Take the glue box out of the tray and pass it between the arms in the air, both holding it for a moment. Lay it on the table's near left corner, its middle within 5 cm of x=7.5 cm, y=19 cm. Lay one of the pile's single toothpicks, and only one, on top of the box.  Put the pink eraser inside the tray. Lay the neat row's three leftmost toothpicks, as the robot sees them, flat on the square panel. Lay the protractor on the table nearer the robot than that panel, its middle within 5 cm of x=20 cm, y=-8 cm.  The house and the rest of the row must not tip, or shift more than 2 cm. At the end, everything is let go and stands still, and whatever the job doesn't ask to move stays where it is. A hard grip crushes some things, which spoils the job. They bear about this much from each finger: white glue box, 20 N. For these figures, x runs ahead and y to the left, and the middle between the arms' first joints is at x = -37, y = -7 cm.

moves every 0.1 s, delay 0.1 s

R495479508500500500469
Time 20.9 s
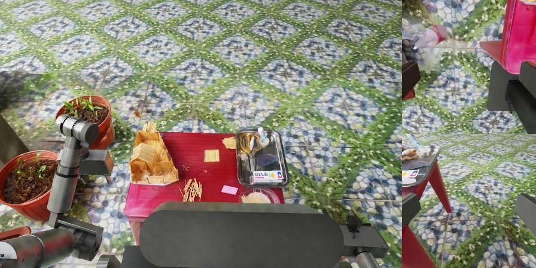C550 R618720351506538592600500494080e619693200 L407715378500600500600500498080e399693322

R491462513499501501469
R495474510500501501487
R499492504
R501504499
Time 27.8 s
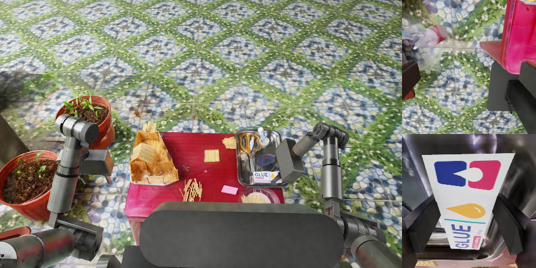C550 R574743399466594499500499400040e596686321 L407715378500600500600500498080e399693322

R500500500500500500495
R500500500500500500495
R500500500500500500495
R500500500500500500495
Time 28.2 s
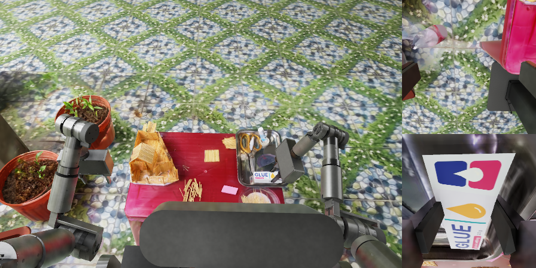C550 R574743399466594499500499400035e596686321 L407715378500600500600500498080e399693322

R500500500500500500496
R500500500500500500507
hold
hold
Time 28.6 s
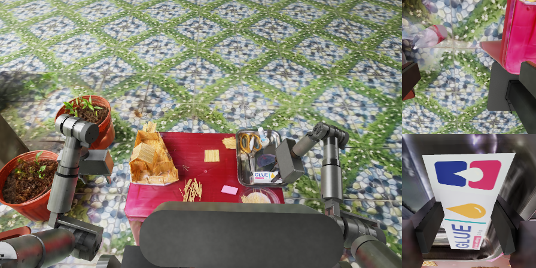C550 R574743399466594499500499400035e596686322 L407715378500600500600500498080e399693322

hold
R500486500
R500472500
R493462497
R485457492
R488474495
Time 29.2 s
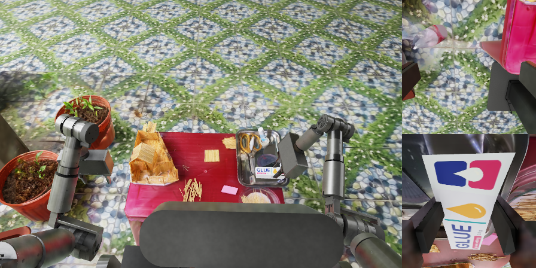C550 R574731397466594499499499400035e595685323 L407715378500600500600500498080e399693322

R496493501
hold
hold
hold
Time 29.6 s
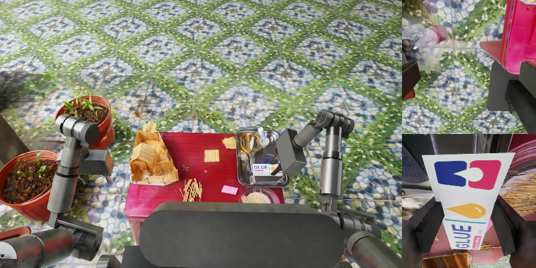C550 R571726397466594500500500400035e593684323 L407715378500600500600500498080e399693322

R496499500501501500500e500502498
R487495500e499502498
R475490499502502500500e498502499
R463486497503502499500e497503497
R453485491503501499500e497503498
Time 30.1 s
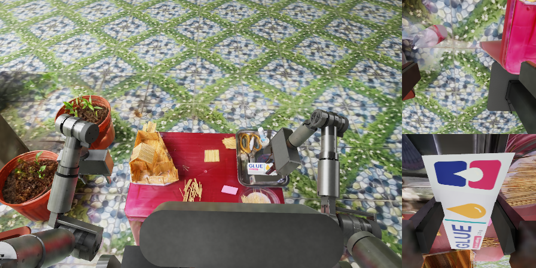C550 R563724397466594502497501400035e592685323 L407715378500600500600500498080e399693322

R448486485502501500500e497504497
R446490477e498504497
R447494469e498504497
R453498465499499500500e499504497
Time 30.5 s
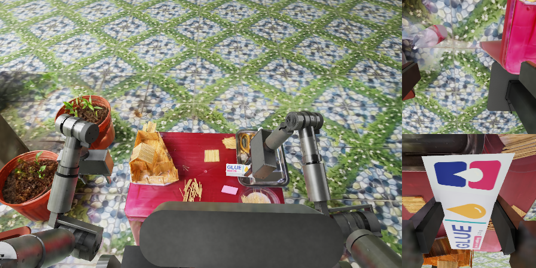C550 R543719391466594505494503400035e591686322 L407715378500600500600500498080e399693322

R462501466497499500500e500503499
R473503472497499499500e500501500
R484502483e500501500
R495501494e500500500
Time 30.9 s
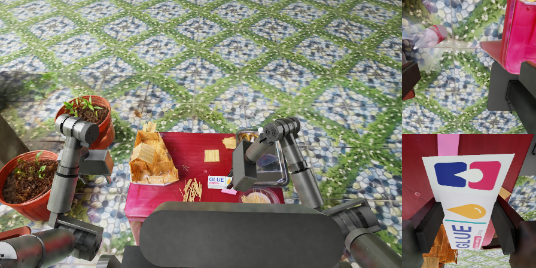C550 R525719377466594501495499400035e591687321 L407715378500600500600500498080e399693322

hold
hold
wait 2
L508500505501504499500e501499502
L529498516503515497500e506495508
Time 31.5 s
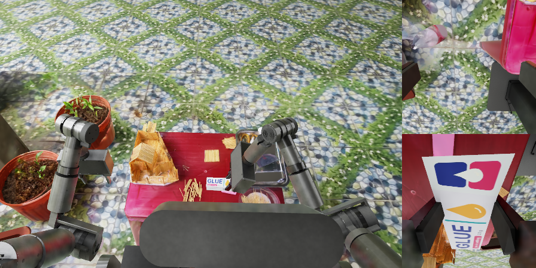C550 R524719377466594501495500400035e591687321 L408715378500600501600500497080e400693322

L558496527505529495500e511490515
L586493533507540493500e516485522
L606490529509548492500e521481525
L618488518510552492500e524478526
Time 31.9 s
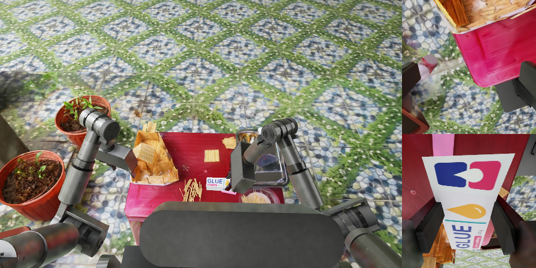C550 R524719377466594501495500400035e591687321 L436714389511599506587493451080e404688328

L620488503509551492500e525476526
L614490489508548492500e525474524
L601493479508544493500e523475521
L581496474506537495500e520478517
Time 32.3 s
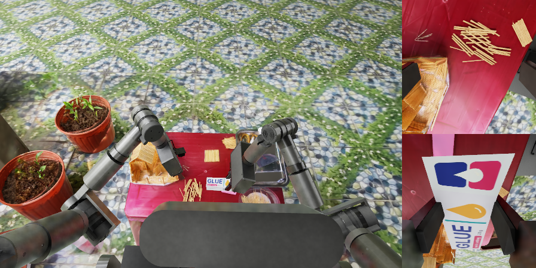C550 R524719377466594501495500400035e591687321 L486710387529596503528495404080e414679338

L558498477504527497500e517482513
L532498486503515498500e510489507
L512499494501505499500e504496503
hold
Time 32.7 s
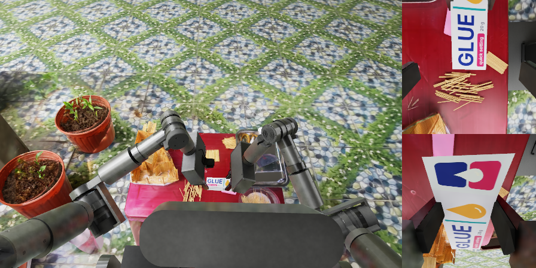C550 R524719377466594501495500400035e591687321 L507709378534594498494500400080e420673342

hold
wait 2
L504511501e503504497
L510530500e509513489
L511534498e511516487
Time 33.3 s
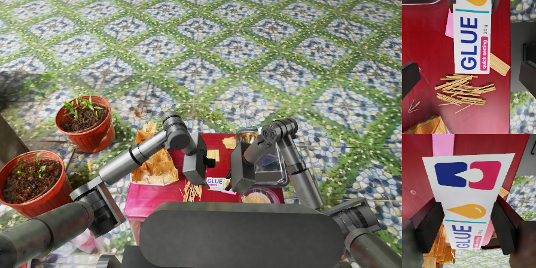C550 R524719377466594501495500400035e591687321 L508712379534594498494500400080e421673342

L507520496e507509493
L502505497
hold
hold
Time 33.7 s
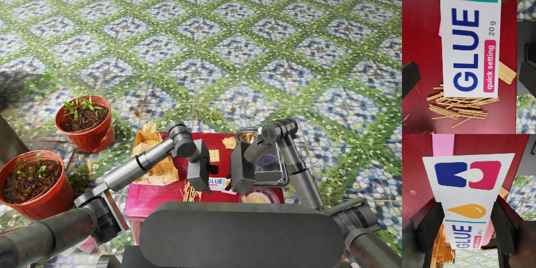C550 R524719377466594501495500400035e591687321 L510719378534594498494500400080e423677339

hold
L500500500500501500495
L500500500500501500495
L500500501500500500494
L500500500500500500494
L500500500500500500494
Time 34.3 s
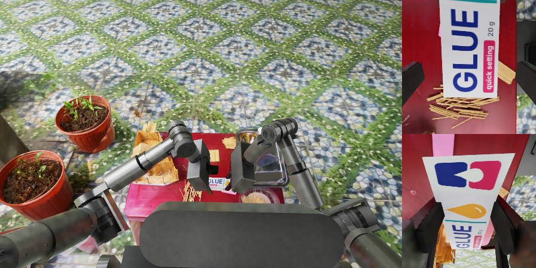C550 R524719377466594501495500400034e591687321 L511719378534594497493500400073e423677339

L500500500500500500494
L500500500500500500494
L500500500500500500494
L500500500500500500494
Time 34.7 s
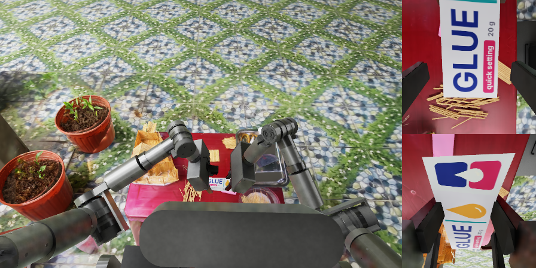C550 R524719377466594501495500400034e591687321 L510719378534594497493500400064e423677339

L500500500500500500494
L500500500500500500494
L500500500500500500494
L500500500500500500494
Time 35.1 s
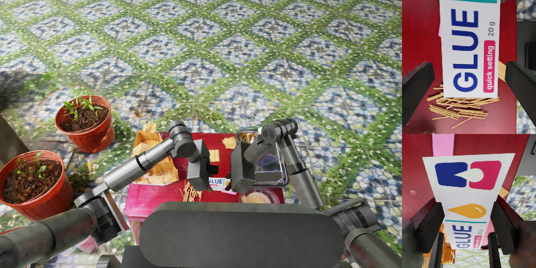C550 R524719377466594501495500400034e591687321 L510719378534594497493500400057e423677339

L500500500500500500494
L500500500500500500494
L500500500500500500494
L500500500500500500494
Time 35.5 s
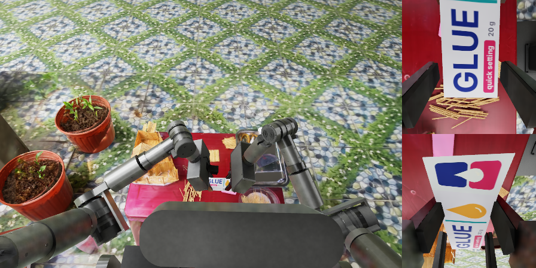C550 R524719377466594501495500400034e591687321 L510719378534594497493500400047e423677339

L500500500500500500494
L500500500500500500494
L500500500500500500494
L500500500500500500494
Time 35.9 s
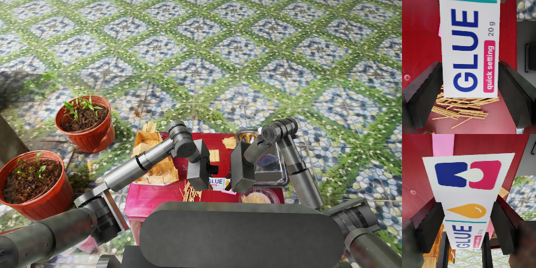C550 R524719377466594501495500400034e591687321 L510719378534594497493500400039e423677339

L500500500500500500494
L500500500500500500494
L500500500500500500495
hold
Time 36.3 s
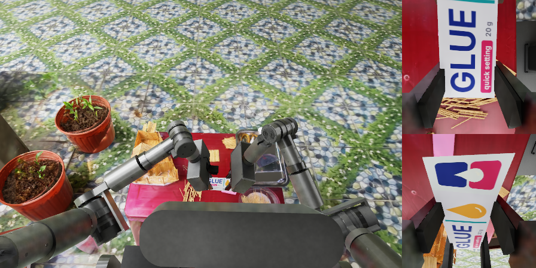C550 R524719377466594502495500400034e591687321 L511719378534594497493500400032e423677339

hold
hold
L500500500500500500507
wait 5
R500500500500500500519
R500500500500500500519
R500500500500500500506
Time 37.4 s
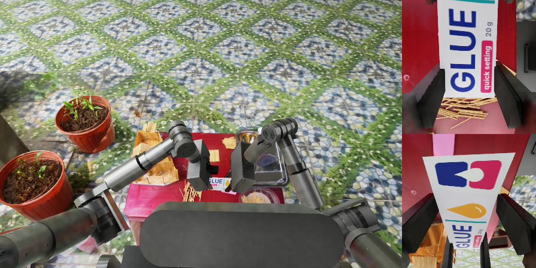C550 R524719377466594501495500400050e591687321 L511719378534594497493499400032e423677339

hold
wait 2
R507483500
R514465500
R524458503
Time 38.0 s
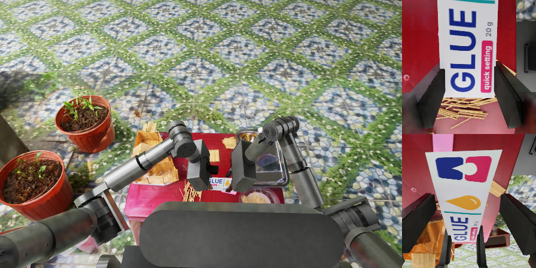C550 R525717376466594501496500400053e591687322 L511719378534594497493499400032e423677339

R533458503
R537458503501500500488
R537458503501500500488
R522476503
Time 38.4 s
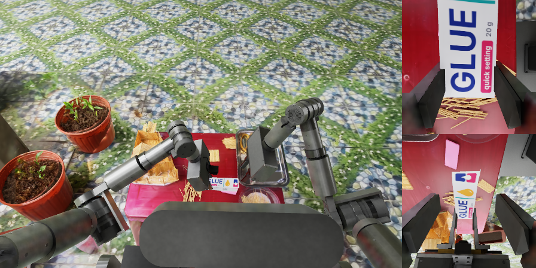C550 R539697375466594501497500400044e597681328 L511719378534594497493499400032e423677339

R506493504
hold
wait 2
L491505501e493504497
L466519501498499498500e473517489
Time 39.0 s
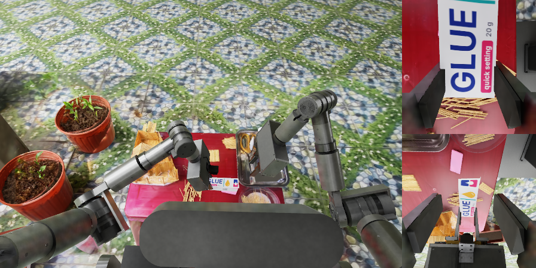C550 R543692376466594502496500400042e600678331 L510719378534594497493500400032e421678338

L433535500496498497500e448530476
L403545498496496497500e429535463
L385547492498496499500e418532451
L378542485500496501500e417523445
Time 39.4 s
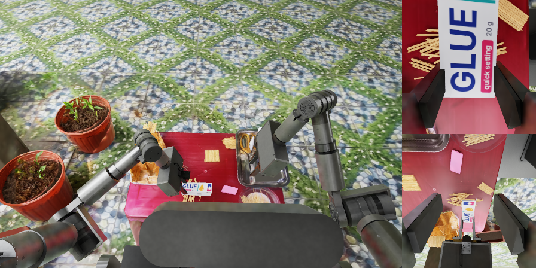C550 R543692376466594502496500400042e600678331 L481732379539592495494497400032e400688328

L384531480502497503500e424512445
L405520481502499505500e440502455
L440511486501500504500e463498472
L475505494e485499488
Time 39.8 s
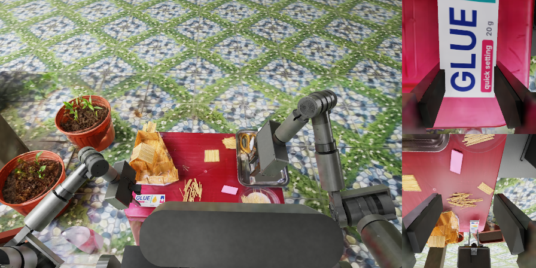C550 R543692376466594502496500400042e600678331 L439743373536593498496499400032e373694310

L494502499
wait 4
L500501500
L500502500
L500502500
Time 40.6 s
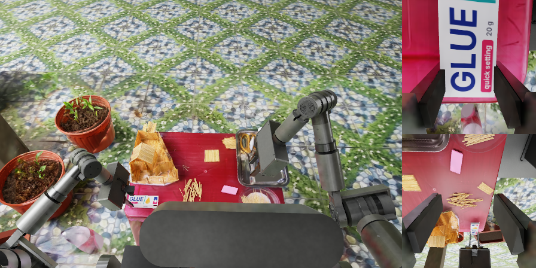C550 R543692376466594502496500400042e600678331 L435743373535594499497500400032e369693308

L500502499
hold
L500502500
L500502500
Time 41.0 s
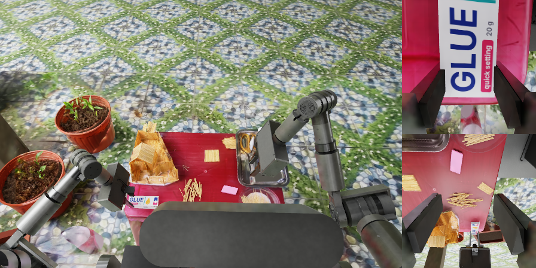C550 R543692376466594502496500400042e600678331 L435744373535594499497500400032e369693308

L500502500
L500500500
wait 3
L500499500500500500518
L500499500500500500518
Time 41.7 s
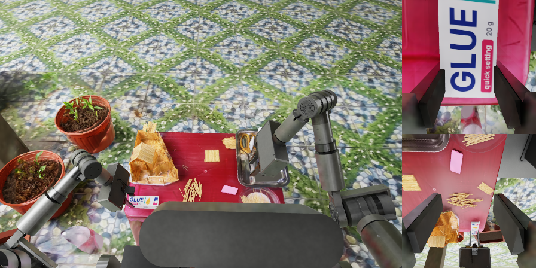C550 R543692376466594502496500400042e600678331 L435744373535594499497500400038e369693307

L500500500500500500506
hold
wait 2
L500485500
L500470500
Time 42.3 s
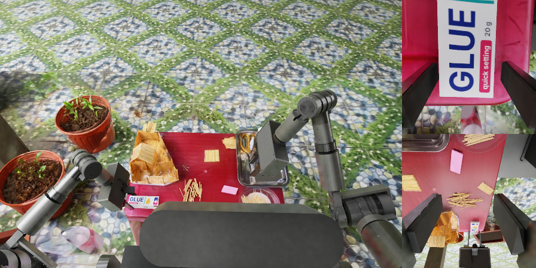C550 R543692376466594502496500400042e600678331 L435744372535594498496499400050e369693308

L502468502
L503472502
L508473502501500500460
L513473502501500500460
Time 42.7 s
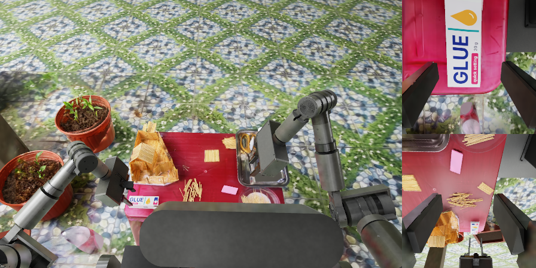C550 R543692376466594502496500400042e600678331 L437732372535594498496499400040e369691312

L509484502500500500469
L504495501500500499485
hold
hold
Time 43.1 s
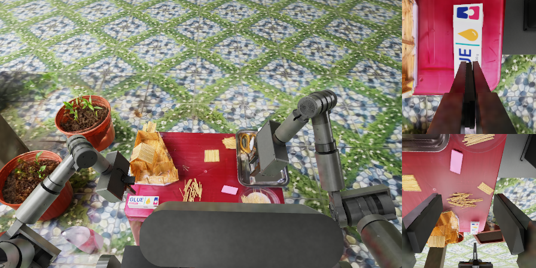C550 R543692376466594502496500400042e600678331 L439726372535594499497500400000e371689315

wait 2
L501500501e501500501
L503502502499497501500e504500503
L507505503497494501500e508501505
L512507504495492501500e513502507
L517508506494489501500e517502510
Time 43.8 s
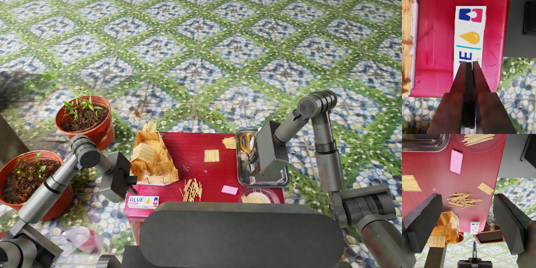C550 R543692376466594502496500400042e600678331 L441728373535594498504496400000e373690316

L521509507493487502500e520502511
L523510507493485503500e523501513
L526510508493483503500e526501514
L528510507492483504500e529500514
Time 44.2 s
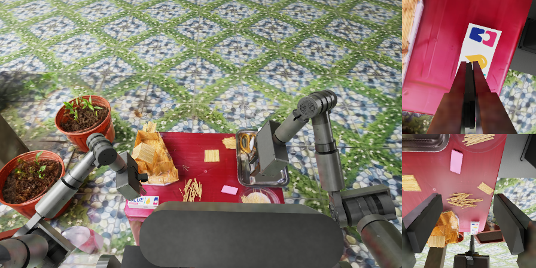C550 R543692376466594502496500400042e600678331 L449732376531595495526486404000e382690320

L531510507492482505500e532498516
L533509508493481505500e533497516
L533507507493481506500e534496515
L533506506494481507500e535494515
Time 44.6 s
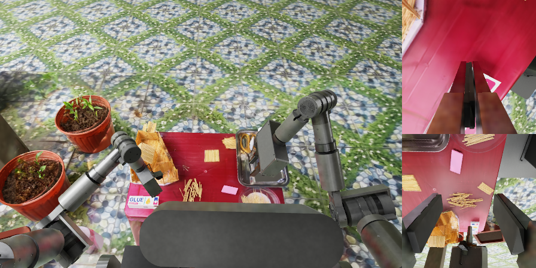C550 R543692376466594502496500400042e600678331 L461737378525597492555479419000e395690326

L534505506496481507500e535493514
L534503506497481507500e535492513
L532501505497482507500e534490512
L530499505499482508500e534489512
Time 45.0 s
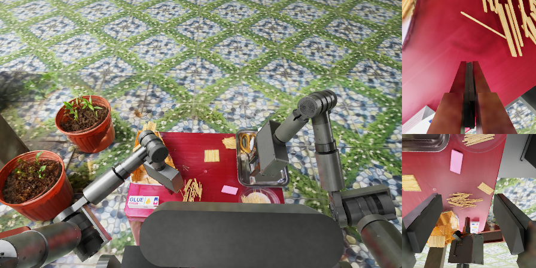C550 R543692376466594502496500400042e600678331 L474740380516598492579483441000e409687331

L528497505500484507500e531489510
L526496505501485506500e529489508
L523496505502486506500e527489507
L520496503502488505500e524490506
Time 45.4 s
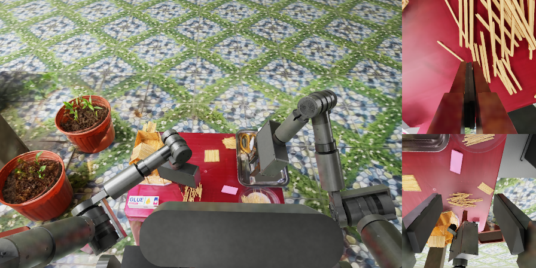C550 R543692376466594502496500400042e600678331 L484739382507600496593492464000e421683334

L517495503502490504500e521490505
L514495503501492503500e517492504
L510496503501494503500e513493503
L506497502501497502500e508496502
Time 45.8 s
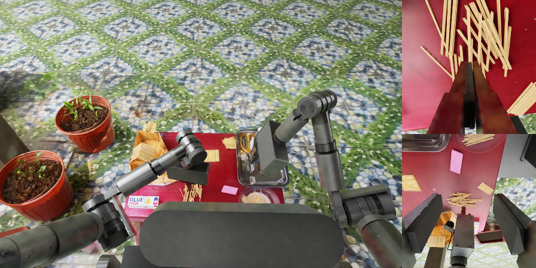C550 R543692376466594502496500400042e600678331 L491738383501600499598499478000e429679336

L503499500e502499500
hold
hold
hold
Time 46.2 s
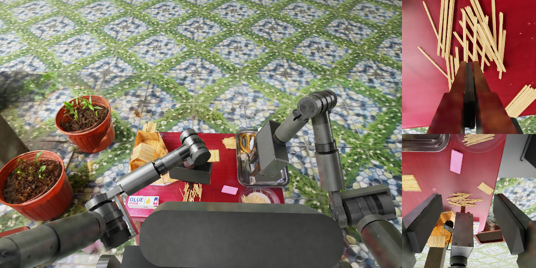C550 R543692376466594502496500400042e600678331 L492737383500600500598500479000e431678336

hold
L500506501e499502498
L499518501e498506496
L498520500e498507495
L498512499e499504497
L499503500
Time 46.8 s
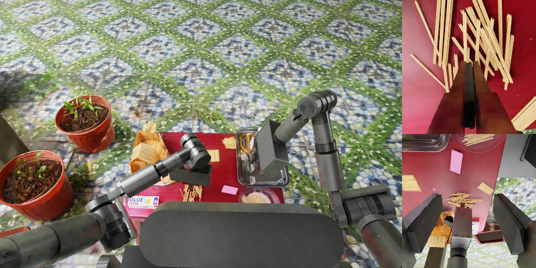C550 R543692376466594502496500400042e600678331 L491742384500600500598500480000e431679335

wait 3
L500501500
L500502500
L500503500
L500503499
L500502499
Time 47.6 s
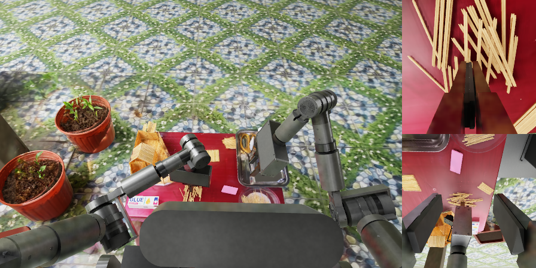C550 R543692376466594502496500400042e600678331 L491743384500600500598500480000e431680335

L500503500
L500503500
L500503500
L500502500
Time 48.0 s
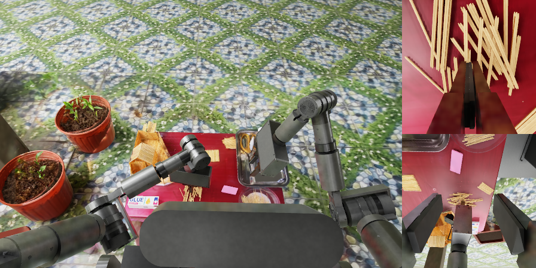C550 R543692376466594502496500400042e600678331 L491744384500600500598500480000e431680335

L500502500
L500503500
L500503499
L500500500
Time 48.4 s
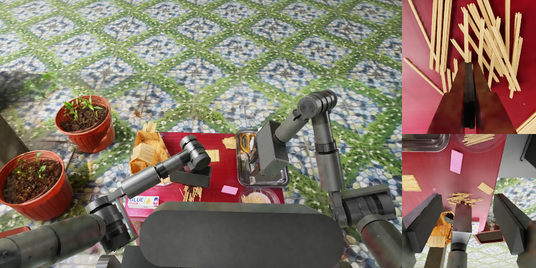C550 R543692376466594502496500400042e600678331 L491745384500600500598500480000e431680335

hold
hold
L499499499
L500498499
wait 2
L500501500
hold
L500501500500500500514
L500500499500500500512
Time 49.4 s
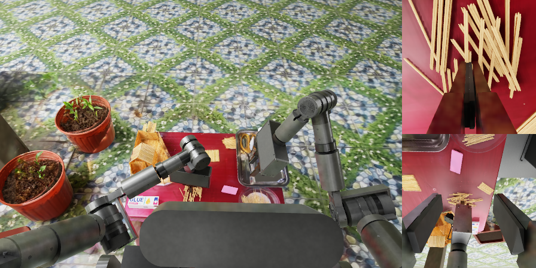C550 R543692376466594502496500400042e600678331 L491745384500600500598500480004e431680335

hold
hold
hold
hold
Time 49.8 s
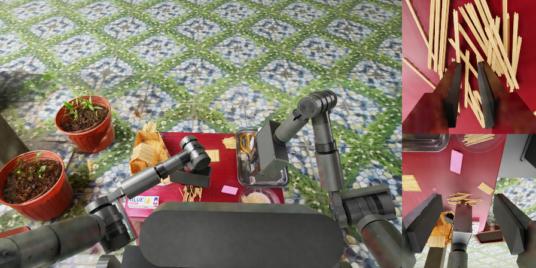C550 R543692376466594502496500400042e600678331 L491745384500600500598500479013e431680335

L500498500
L500495500
L499496501
L498498501
L498499500
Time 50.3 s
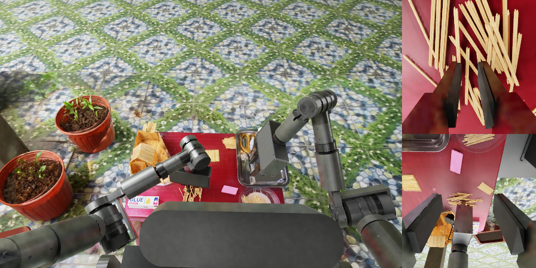C550 R543692376466594502496500400042e600678331 L491744384500600500598500479013e431680335

L498499501
L498499501
L498498501
L498498500
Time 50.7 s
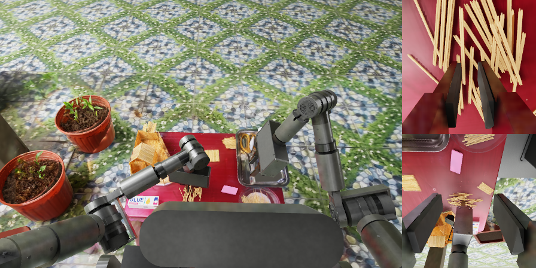C550 R543692376466594502496500400042e600678331 L490744384499600500598500479013e430680335

L498499500
L498499501
Le496497503
hold
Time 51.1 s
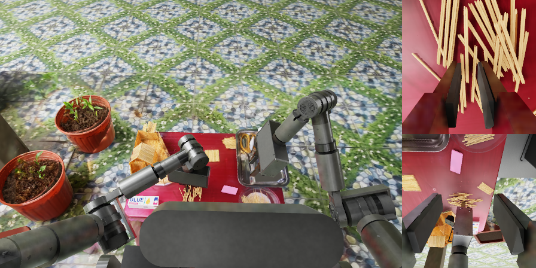C550 R543692376466594502496500400042e600678331 L489744384499600499598500479013e429680335

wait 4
L500501500
hold
L500502500
L500503500
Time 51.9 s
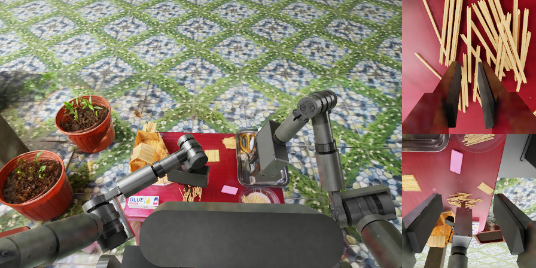C550 R543692376466594502496500400042e600678331 L489743384500600500598500479013e428680335

L500503499
L500503500
L500503500
L500503500
